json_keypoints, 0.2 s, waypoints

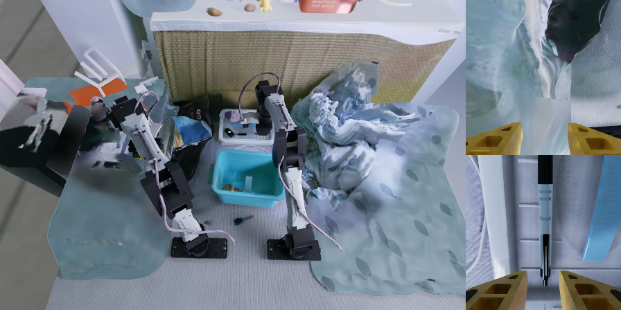R 497 -63 55, 4 7 -100, 100 3 4, 22. L 254 332 219, 1 0 -100, -10 -100 0, 32. Camera -188 47 994, 51 1 -86, 2 -100 0
{"right": {"points": [492.4, -70.4, 174.2, 476.2, -63.3, 53.6, 518.4, -62.0, 55.4]}, "left": {"points": [253.2, 332.3, 339.0, 251.8, 306.2, 219.0, 256.9, 358.1, 219.0]}}

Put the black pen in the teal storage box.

{"right": {"points": [494.4, -69.2, 161.4, 478.1, -62.1, 40.9, 519.5, -61.1, 42.5]}, "left": {"points": [253.1, 332.4, 339.0, 251.9, 306.0, 219.0, 257.0, 358.4, 219.0]}}
